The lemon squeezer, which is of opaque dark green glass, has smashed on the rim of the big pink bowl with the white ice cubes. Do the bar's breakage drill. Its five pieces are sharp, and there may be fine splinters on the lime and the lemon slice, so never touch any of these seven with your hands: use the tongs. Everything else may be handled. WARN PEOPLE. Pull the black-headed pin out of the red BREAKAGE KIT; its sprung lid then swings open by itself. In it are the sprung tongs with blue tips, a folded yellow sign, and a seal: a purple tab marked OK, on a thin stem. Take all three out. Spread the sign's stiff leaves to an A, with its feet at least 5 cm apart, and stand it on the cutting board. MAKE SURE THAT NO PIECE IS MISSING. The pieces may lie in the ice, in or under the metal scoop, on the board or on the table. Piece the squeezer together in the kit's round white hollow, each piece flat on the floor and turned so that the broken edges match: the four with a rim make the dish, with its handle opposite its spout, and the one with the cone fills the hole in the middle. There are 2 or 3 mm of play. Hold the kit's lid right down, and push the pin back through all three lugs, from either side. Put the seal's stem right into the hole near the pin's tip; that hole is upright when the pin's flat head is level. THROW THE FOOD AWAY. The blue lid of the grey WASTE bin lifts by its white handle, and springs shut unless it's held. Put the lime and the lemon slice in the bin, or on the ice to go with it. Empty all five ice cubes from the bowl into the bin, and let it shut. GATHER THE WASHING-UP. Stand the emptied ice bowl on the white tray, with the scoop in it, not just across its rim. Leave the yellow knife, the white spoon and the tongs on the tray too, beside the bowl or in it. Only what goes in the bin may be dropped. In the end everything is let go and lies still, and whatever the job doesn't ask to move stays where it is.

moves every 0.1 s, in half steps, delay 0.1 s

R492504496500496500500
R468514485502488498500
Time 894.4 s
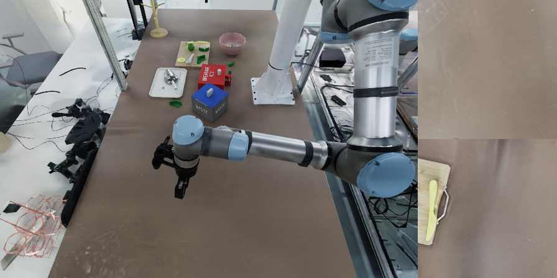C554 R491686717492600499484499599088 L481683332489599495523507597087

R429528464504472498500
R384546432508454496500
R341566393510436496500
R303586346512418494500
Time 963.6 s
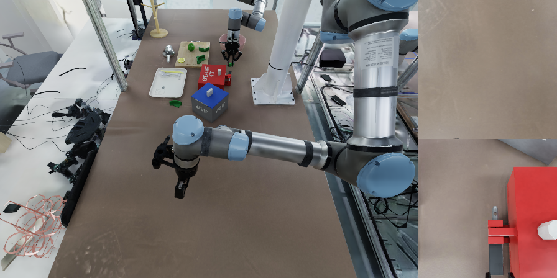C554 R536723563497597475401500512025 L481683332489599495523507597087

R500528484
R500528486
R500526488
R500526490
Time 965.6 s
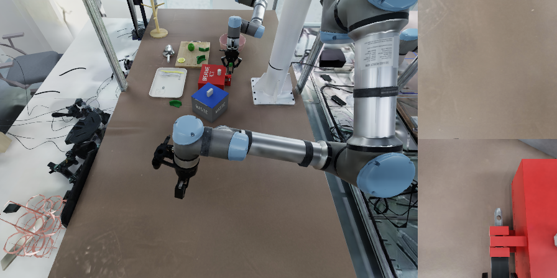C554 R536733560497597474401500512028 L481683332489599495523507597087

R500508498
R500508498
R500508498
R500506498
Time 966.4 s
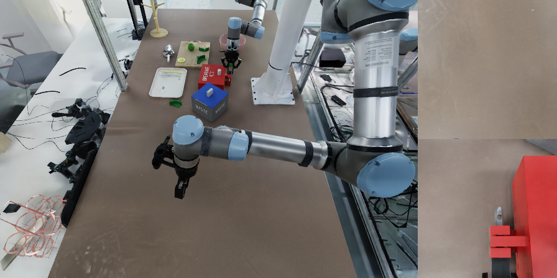C554 R536735560497597474401500512028 L481683332489599495523507597087

hold
R500500498500500500471
R500500498500500500471
R500500500500500500471
R500500500500500500473
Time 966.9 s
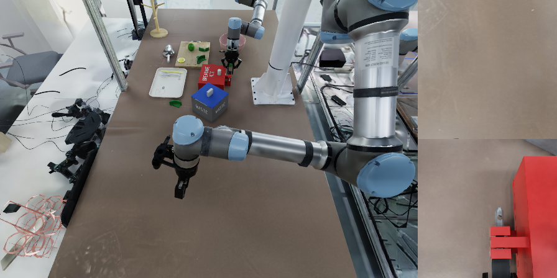C554 R536735559497597474401500512024 L481683332489599495523507597087

R500500500500500500480
R500500500500500500480
R500500500500500500480
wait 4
R500500508
R500500514
R503500520
R503500524
R503500526
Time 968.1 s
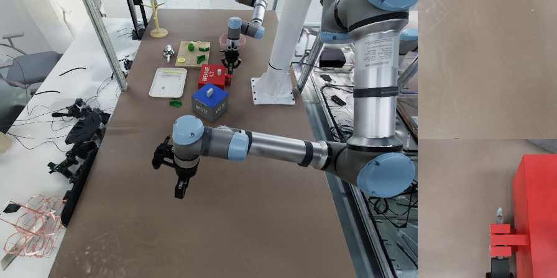C554 R536735560497596474401500512020 L481683332489599495523507597087

R501498524
R501498524
R501498522
R501498520
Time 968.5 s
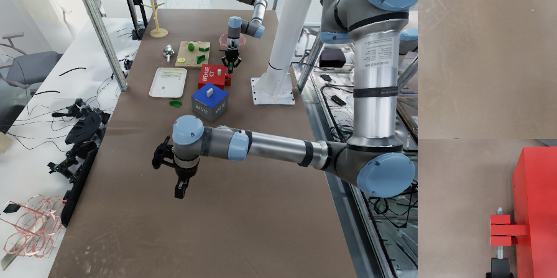C554 R536735563497596474401500512020 L481683332489599495523507597087

R501498518
R500498516
R500500512
R500500512
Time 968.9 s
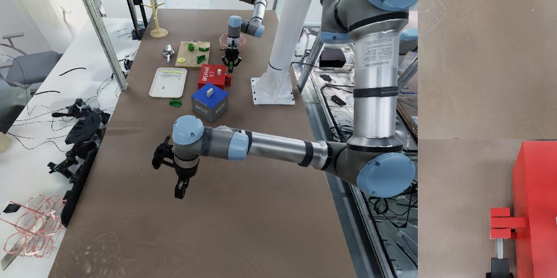C554 R536735565497596474401500512020 L481683332489599495523507597087

R500500512
R498498512
R498498512
R498498512
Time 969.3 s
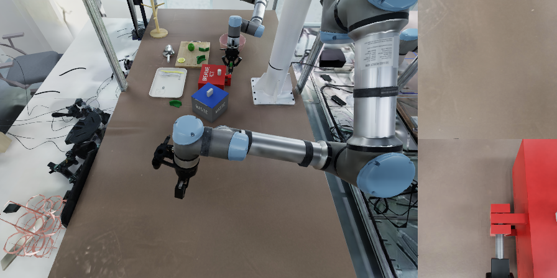C554 R537735566497596474401500512020 L481683332489599495523507597087

R500498510
R500498510
R500498510
R500498510
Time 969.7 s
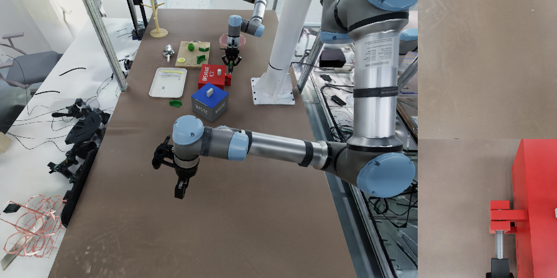C554 R537735567497596474401500512020 L481683332489599495523507597087

R500498512
R500498512
R498498510
R498498508
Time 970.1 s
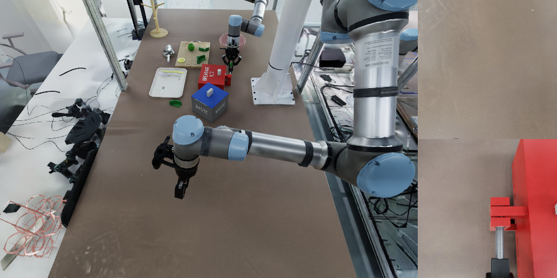C554 R537735568497597474401500512020 L481683332489599495523507597087

R498498506
R498498504
hold
hold
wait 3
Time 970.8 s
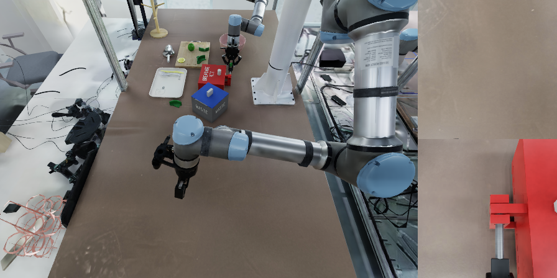C554 R537735569497597474401500512020 L481683332489599495523507597087

R500500506
R502502514
R503502518
R503502520
R503502520
R503500520
